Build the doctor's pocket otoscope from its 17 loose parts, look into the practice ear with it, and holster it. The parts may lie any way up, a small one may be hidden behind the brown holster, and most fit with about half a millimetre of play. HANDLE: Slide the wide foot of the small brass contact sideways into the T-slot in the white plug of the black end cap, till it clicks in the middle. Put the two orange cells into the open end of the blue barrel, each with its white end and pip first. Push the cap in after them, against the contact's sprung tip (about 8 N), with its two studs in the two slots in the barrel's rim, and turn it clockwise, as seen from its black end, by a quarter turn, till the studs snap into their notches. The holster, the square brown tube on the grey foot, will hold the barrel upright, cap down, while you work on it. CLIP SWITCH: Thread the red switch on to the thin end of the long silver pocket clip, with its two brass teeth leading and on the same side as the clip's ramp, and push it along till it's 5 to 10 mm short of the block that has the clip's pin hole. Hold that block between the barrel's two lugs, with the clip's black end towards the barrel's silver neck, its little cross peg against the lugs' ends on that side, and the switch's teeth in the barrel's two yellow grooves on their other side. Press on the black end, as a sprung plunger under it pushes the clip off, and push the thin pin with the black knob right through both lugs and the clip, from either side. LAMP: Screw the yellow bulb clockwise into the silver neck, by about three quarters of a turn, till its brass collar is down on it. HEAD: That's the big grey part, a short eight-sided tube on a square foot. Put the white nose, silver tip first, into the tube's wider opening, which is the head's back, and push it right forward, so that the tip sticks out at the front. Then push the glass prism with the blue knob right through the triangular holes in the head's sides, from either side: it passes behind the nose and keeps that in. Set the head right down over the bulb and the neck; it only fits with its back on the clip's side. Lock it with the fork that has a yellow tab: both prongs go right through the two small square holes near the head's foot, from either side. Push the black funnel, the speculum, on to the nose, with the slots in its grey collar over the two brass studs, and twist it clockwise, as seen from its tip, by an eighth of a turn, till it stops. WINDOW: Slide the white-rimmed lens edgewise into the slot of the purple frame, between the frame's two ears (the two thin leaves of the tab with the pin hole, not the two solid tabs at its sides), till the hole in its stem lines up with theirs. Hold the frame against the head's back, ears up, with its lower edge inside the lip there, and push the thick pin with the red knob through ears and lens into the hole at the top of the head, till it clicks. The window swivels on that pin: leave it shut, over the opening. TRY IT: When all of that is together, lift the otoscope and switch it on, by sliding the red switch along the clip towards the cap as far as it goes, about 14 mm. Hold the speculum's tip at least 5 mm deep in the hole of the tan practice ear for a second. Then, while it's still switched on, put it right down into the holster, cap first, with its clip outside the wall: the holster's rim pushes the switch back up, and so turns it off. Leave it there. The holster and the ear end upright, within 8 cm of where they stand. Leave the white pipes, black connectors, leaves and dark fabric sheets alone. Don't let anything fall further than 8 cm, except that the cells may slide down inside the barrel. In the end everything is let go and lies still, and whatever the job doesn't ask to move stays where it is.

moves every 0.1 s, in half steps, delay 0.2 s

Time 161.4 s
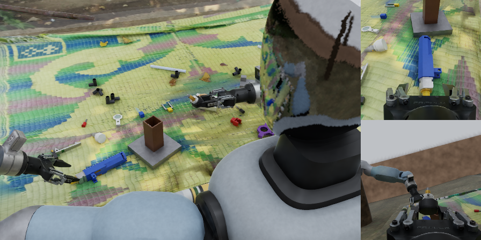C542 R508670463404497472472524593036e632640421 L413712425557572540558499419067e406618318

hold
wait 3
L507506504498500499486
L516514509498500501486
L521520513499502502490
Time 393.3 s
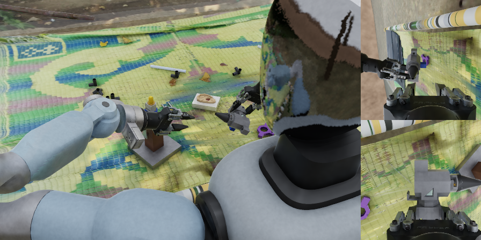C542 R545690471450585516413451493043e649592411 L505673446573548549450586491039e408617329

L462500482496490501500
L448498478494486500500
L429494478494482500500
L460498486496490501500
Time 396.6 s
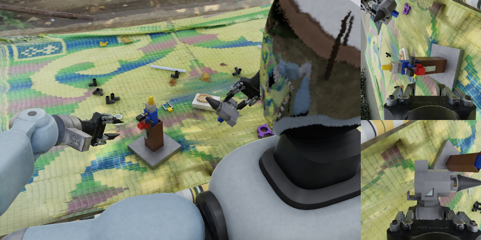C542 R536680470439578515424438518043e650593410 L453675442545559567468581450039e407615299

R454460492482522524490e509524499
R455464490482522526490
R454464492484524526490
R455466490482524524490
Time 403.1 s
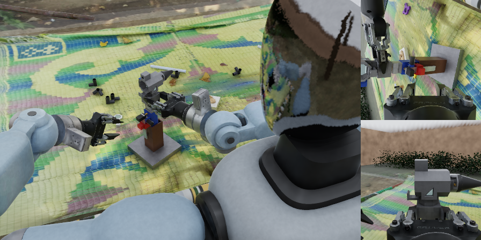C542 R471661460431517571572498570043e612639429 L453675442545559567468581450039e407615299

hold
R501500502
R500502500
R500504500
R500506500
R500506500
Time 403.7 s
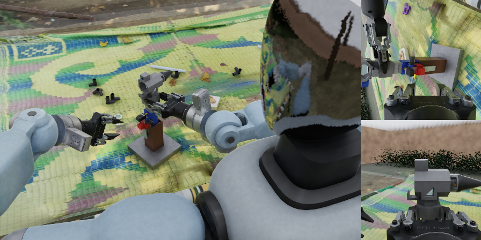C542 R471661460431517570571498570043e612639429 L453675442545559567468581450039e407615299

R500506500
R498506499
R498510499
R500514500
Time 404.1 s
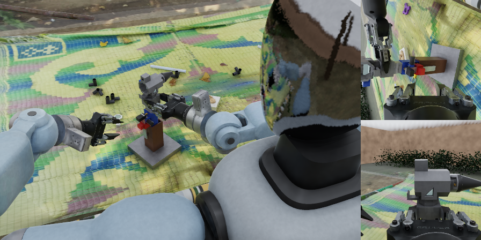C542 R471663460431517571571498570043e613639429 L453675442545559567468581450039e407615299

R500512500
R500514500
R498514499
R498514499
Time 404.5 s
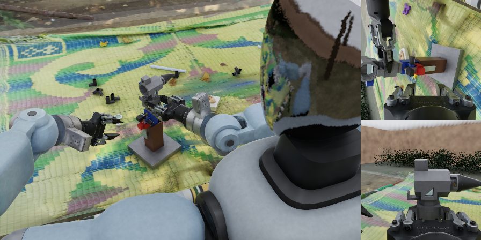C542 R471665460431517571571498570043e612640428 L453675442545559567468581450039e407615299

R500512500
R501514498
R501514498
R498514499
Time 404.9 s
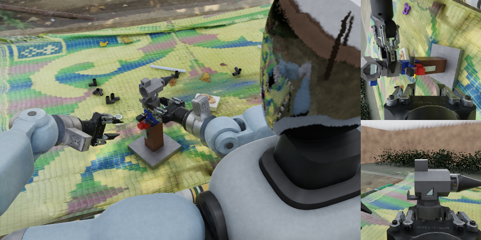C542 R471667461431517571571498570043e612641428 L453675442545559567468581450039e407615299

R498514499
R498514499e502516494
R501510498e504514495
R501510498
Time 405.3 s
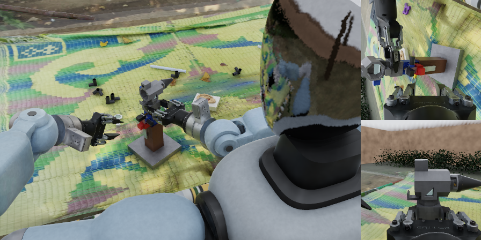C542 R471669461431517571571498570043e612642428 L453675442545559567468581450039e407615299

R501510498
R501510498
R501510498
R501510498
R501510498
R500500500500500500490
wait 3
R500500500500500500514
R500500500500500500509
R500500500500500500507
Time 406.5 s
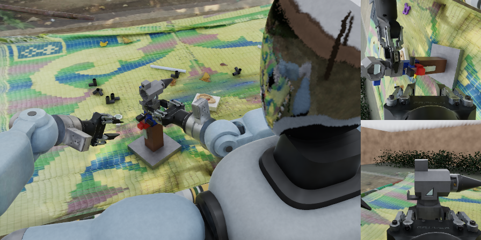C542 R470669461431516571571498570043e612643427 L453675442545559567468581450039e407615299

hold
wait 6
R512488487
R527478475
R533472468
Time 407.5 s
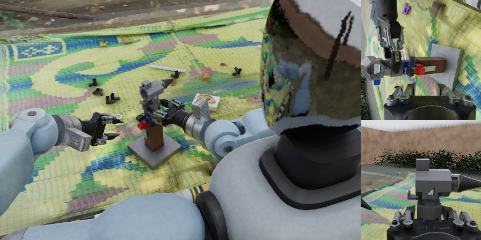C542 R470669461431516571571498570051e612643427 L453675442545559567468581450039e407615299

R534470471
R537480488500502500500
R541490502
R540504521499504498500e539506483
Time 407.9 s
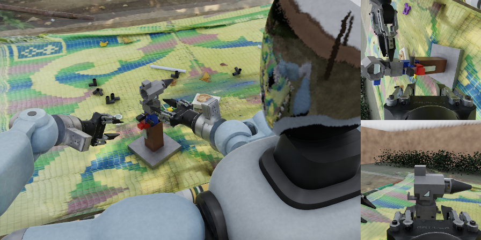C542 R478665456432517571572498570051e619641426 L453675442545559567468581450039e407615299

R532514531e532510485
R526522537498506499500
R528528544499508498500
R525532547499508498500
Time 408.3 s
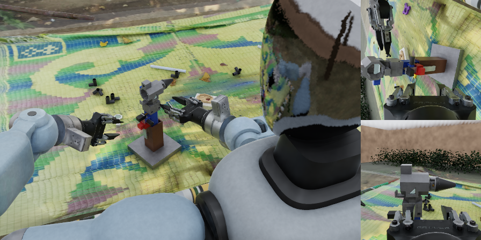C542 R485666460433518572573497568051e626641423 L453675442545559567468581450039e407615299

R529540557497508497500
R519528535499506498500
R518530537497508497500
R516540543495508496500
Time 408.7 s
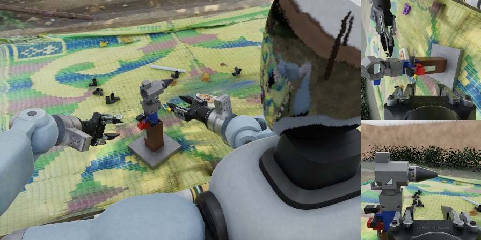C542 R490672470437520576577497564051e628642422 L453675442545559567468581450039e407615299

R522546557495510494500e500520492
R518546556494510494500e494524494
R515550555491510495500
R513550554491512495500
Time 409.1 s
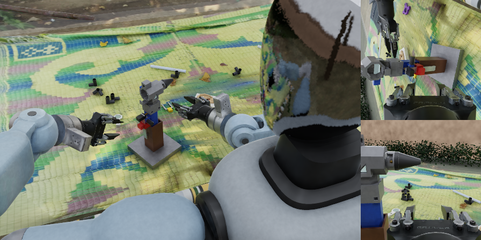C542 R493680479443524578580496560051e627644422 L453675442545559567468581450039e407615299

R510532535495508496500
R503536532493508496500
R500550540489512495500
R500558548487514494500
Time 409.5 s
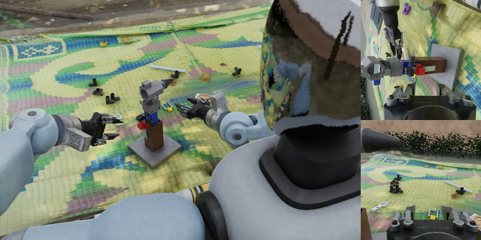C542 R495688488449530580584497555051e624646422 L453675442545559567468581450039e407615299

R503536532493508496500
R495536530491508495500e471524498
R484552531485510493500e454532499
R482558532485512495500
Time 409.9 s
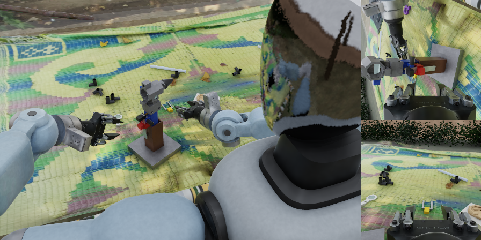C542 R495696494455537581587498549051e619649423 L453675442545559567468581450039e407615299

R494540527491510495500
R495532524495506496500
R491530522
R490528520496502499500
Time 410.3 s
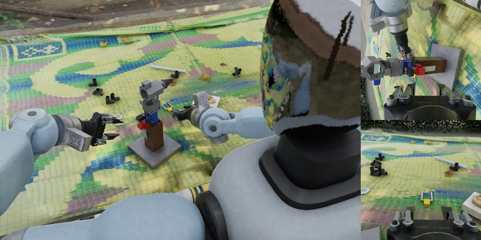C542 R491706500462546580590498544051e609654423 L453675442545559567468581450039e407615299

R493526515
R493520510
R495516509
R496516507498502499500
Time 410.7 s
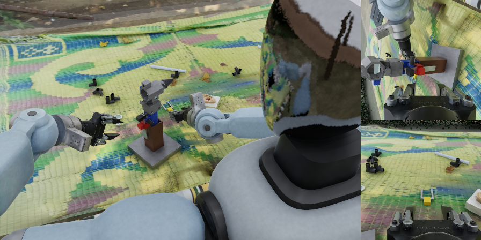C542 R489711504463548580590498543051e605655423 L453675442545559567468581450039e407615299

R496514507
R494514506
R496514507
R497510503
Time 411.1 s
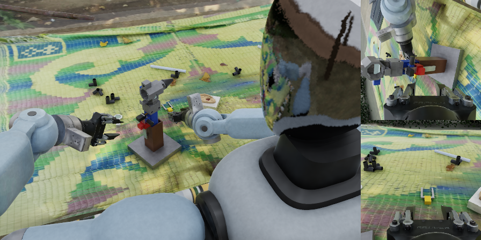C542 R488714505464549580591498542051e603656423 L453675442545559567468581450039e407615299

R500506500
hold
hold
hold
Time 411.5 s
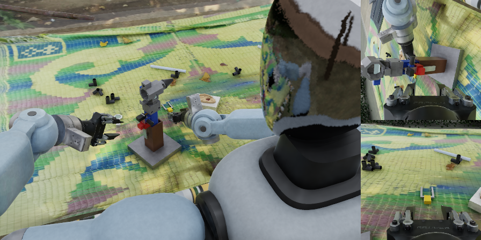C542 R488715506464549580591499542051e602656423 L453675442545559567468581450039e407615299

R495506509496500501482
R490512520492500500482
R491508531492500500488
R492504533494502500500
R495506530496502501500
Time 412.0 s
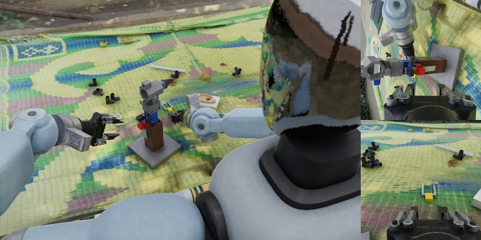C542 R486718508464552577591500542035e600656423 L453675442545559567468581450039e407615299

R491506522496500501500
R496506520
R498500514
R496500511
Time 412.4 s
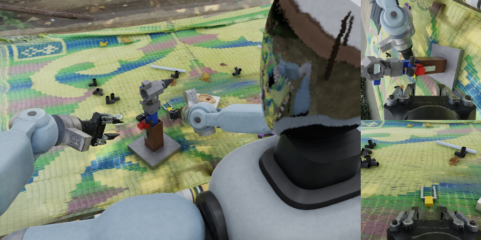C542 R485720513464555575591502542034e596655424 L453675442545559567468581450039e407615299

R494502513498500501500
R494502513
R497502516
R497502510
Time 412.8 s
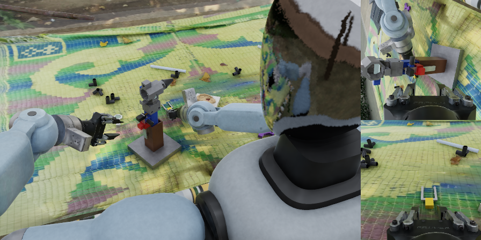C542 R484721514464556575591503542034e594655424 L453675442545559567468581450039e407615299

R500500506
R501500502
hold
hold
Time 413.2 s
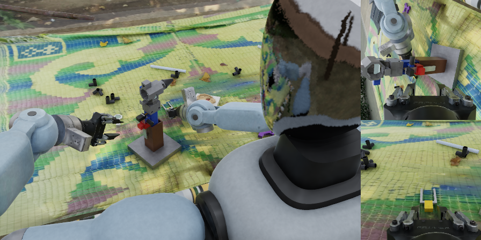C542 R483721516463555575591503542034e593655424 L453675442545559567468581450039e407615299

R500500500498502499466
R500500500498502499466
R498500499500500500478
R500500500500500500485
R500500500500500500485
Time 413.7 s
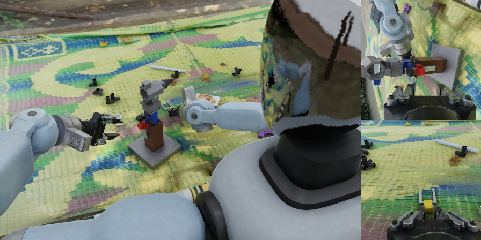C542 R483721516464556575591503541015e593655425 L453675442545559567468581450039e407615299

R500500500500500500485
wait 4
R505454491500496500490
R512408483502494501490
R513386458505490504490
R508398425505484506490
R507422402503480503490e582500485
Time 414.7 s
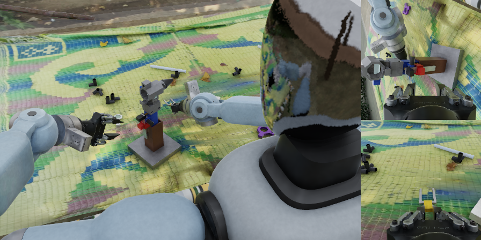C542 R487711514463556574590502543015e600652426 L453675442545559567468581450039e407615299

R506424397505482504490e571506480
R503442407503486505490
R501456421501488502490
R503458430502490501490
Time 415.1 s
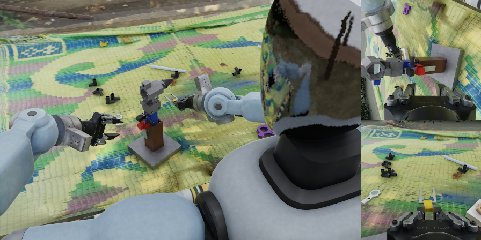C542 R490696497454553571585502553015e614650424 L453675442545559567468581450039e407615299

R503472451502492501490
R501474450502494501490
R506472441502494501490
R501466427501490502490
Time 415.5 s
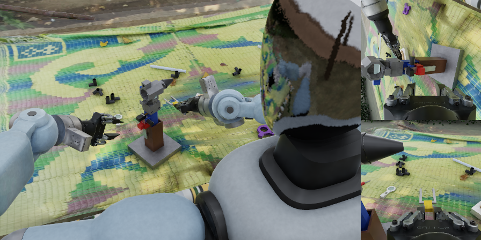C542 R491689485450552569582502558015e621648422 L453675442545559567468581450039e407615299

R502476453502494501490
R502476453502494501490e513506491
R504474439502492501490
R503468428502492501490
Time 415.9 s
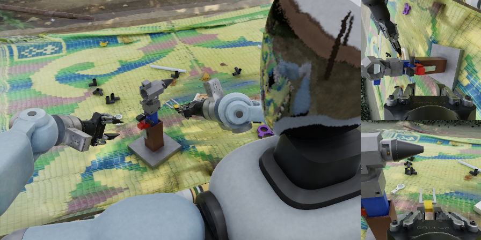C542 R492684474447552567579501561015e625648421 L453675442545559567468581450039e407615299

R500478454
R498478453501494502490
R503476442502494501490
R500476433502492501490
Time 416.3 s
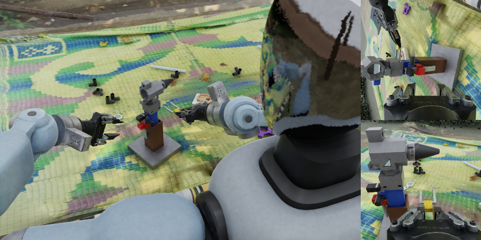C542 R493680463444551566576500565015e627648420 L453675442545559567468581450039e407615299

R496478438502494501490
R499490464
R494490467500496500490
R497490470502496501490
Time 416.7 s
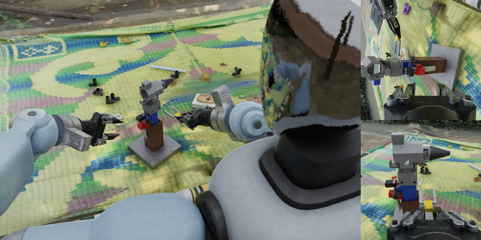C542 R493676453442550565574499567015e628648419 L453675442545559567468581450039e407615299

R492488464
R497492476
R490494484e491488510
R486494491500498500490e488484513
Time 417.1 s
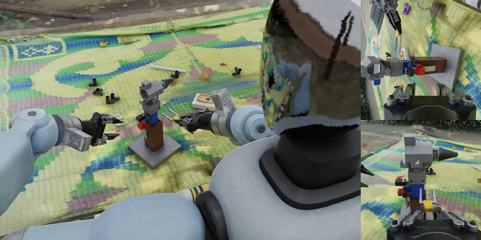C542 R492674447441549564573499569015e627649420 L453675442545559567468581450039e407615299

R484490497
R485492500
R486494498
R486494498502498501490
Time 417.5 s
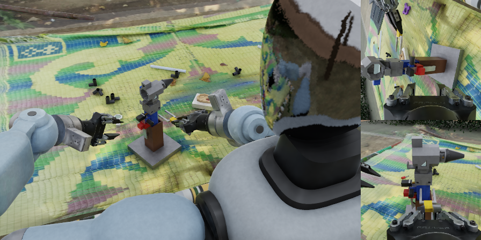C542 R489673445440550563572499569015e624647422 L453675442545559567468581450039e407615299

R492496500
R498496501
Re500488506
Re500488506
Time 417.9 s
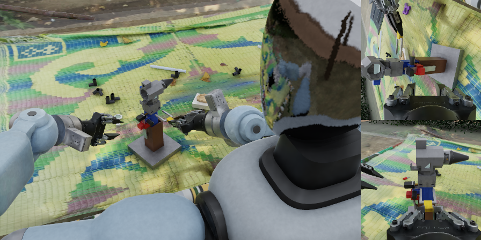C542 R487673444439549563572499570015e622648422 L453675442545559567468581450039e407615299

hold
hold
hold
R495500503
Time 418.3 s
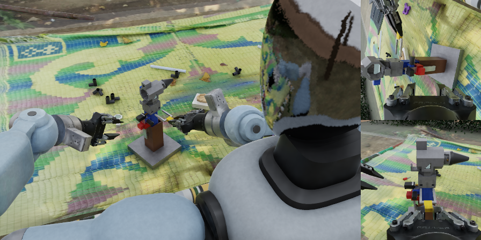C542 R487672444439549563571499570015e622646423 L453675442545559567468581450039e407615299

R489500507502502501490
R489500507
R496500505
hold
hold
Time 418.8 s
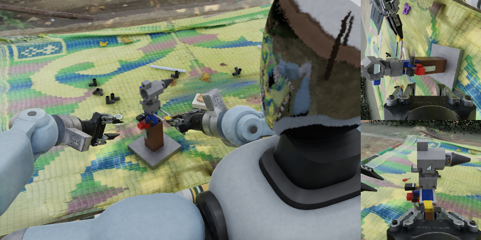C542 R486672445440549563572499570015e620647423 L453675442545559567468581450039e407615299

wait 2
R499498502
R499498502
R497498503
R497500503
R497500503
R496498501
R496498501
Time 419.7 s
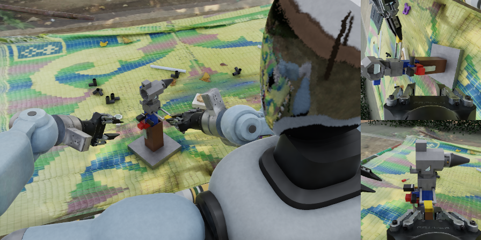C542 R486672446440548564572498569015e620647424 L453675442545559567468581450039e407615299

R496498501
R497500503
R495498503e498488506
R494498505e496488507
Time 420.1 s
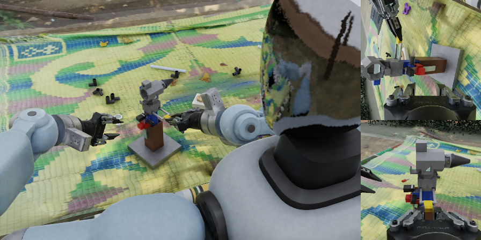C542 R485672446440548564572498569015e619646424 L453675442545559567468581450039e407615299

R492500506
R491500508
R491500508
R491500508
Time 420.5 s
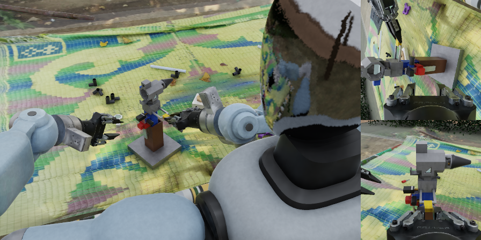C542 R484672448440548564572499569015e619645425 L453675442545559567468581450039e407615299

R489498509
R491498508
R491498508
R489498509
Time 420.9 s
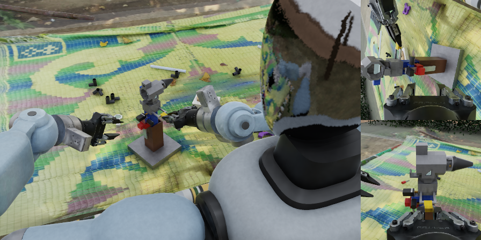C542 R482672449440548564572498569015e617645425 L453675442545559567468581450039e407615299

R491498508
R491498508
R491498510
R491498510
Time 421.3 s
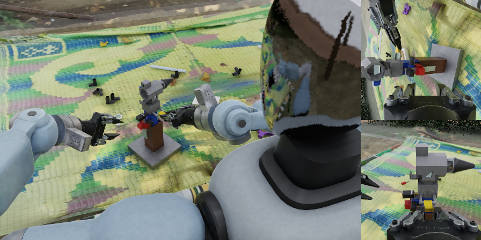C542 R481672451440548564572498569015e616645426 L453675442545559567468581450039e407615299

R491498510
R489498509
R491498508
R491498508
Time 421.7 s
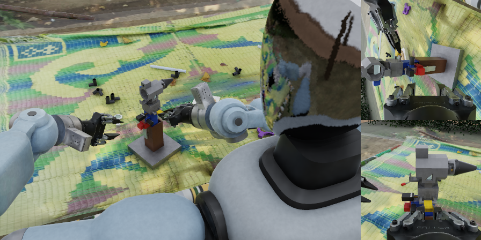C542 R479672452440548564572498569015e615645426 L453675442545559567468581450039e407615299

R491498510
R491498510
R494498505e496490505
R498498501e499490504
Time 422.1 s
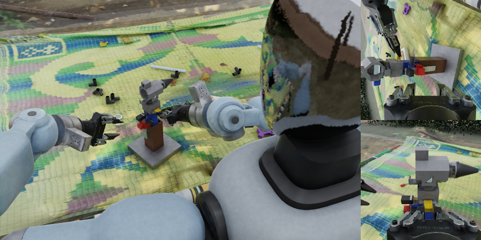C542 R477672454440548564572498569015e613644427 L453675442545559567468581450039e407615299

R500500500
hold
hold
hold
